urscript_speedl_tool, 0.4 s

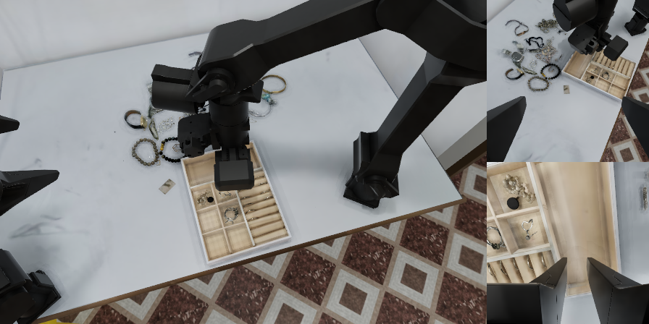R -19 499 277, 0 100 0, -8 0 100, 17. L -231 272 160, 49 73 48, 71 -1 -70, 86. Camera 555, 0 88 47, 100 0 0

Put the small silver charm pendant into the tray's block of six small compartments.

speedl(in_tool([-0.076, 0.238, 0.022, 0.00, 0.00, 1.23]), a=5) # right
rq_move(199) # right
speedl(in_tool([0.000, 0.000, 0.000, 0.00, 0.00, 0.00]), a=5) # left
rq_move(0) # left
